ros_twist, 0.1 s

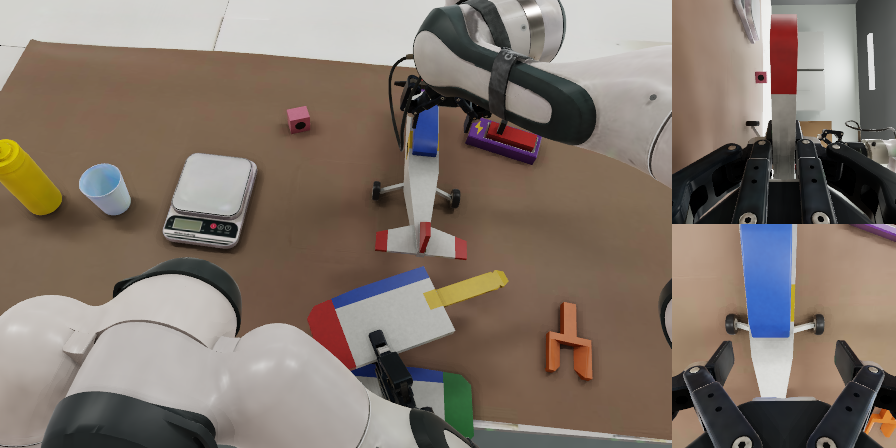R 592 -135 183, 0 0 -100, -1 -100 0, 88. L 218 -49 110, 91 42 0, 0 -1 100, 17. Camera -4 8 856, 49 3 -87, 9 -100 2

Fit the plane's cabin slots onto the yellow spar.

right_twist: {linear: {x: 0.028, y: 0.018, z: -0.111}, angular: {x: 0.00, y: 0.00, z: 0.00}}
right_gripper: {position: 0.088}
left_twist: {linear: {x: 0.000, y: 0.000, z: 0.000}, angular: {x: 0.00, y: 0.00, z: 0.00}}
left_gripper: {position: 0.000}
